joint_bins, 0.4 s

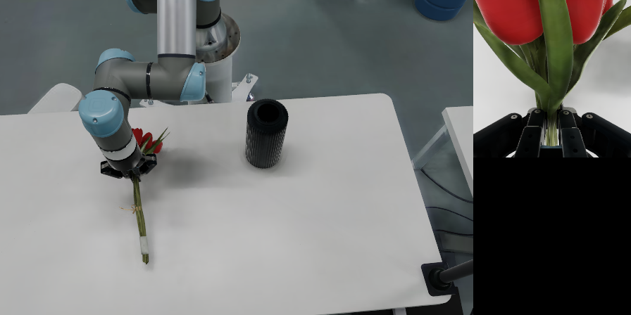R joints 113 -108 -108 -54 91 169, 559 90 73, -1 0 -100, -56 83 0, 11. Camera 832 469 985, -42 -17 -89, -40 91 2

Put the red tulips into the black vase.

141 130 137 110 117 131 1
